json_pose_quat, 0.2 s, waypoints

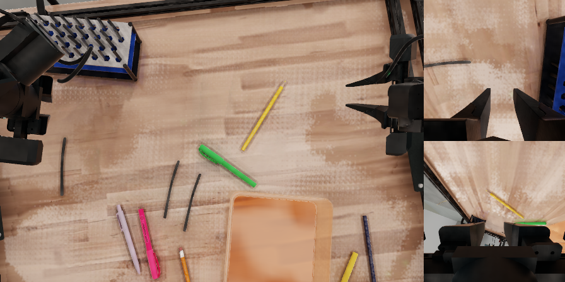R 124 -268 117, 24 75 -61, -94 3 -34, 30. L 162 261 115, 9 4 -99, 97 -23 8, 21. Camera 5 -8 699, 11 -1 -99, -11 -99 0
{"right": {"position": [0.124, -0.268, 0.117], "rotation": [0.404, -0.676, 0.592, 0.172], "gripper": 0.030}, "left": {"position": [0.162, 0.261, 0.115], "rotation": [0.016, 0.782, 0.621, 0.048], "gripper": 0.021}}

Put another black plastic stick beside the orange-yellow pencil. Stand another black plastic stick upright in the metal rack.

{"right": {"rotation": [0.405, -0.676, 0.591, 0.172]}, "left": {"position": [0.112, 0.266, 0.087], "rotation": [-0.046, 0.860, 0.477, 0.174], "gripper": 0.022}}
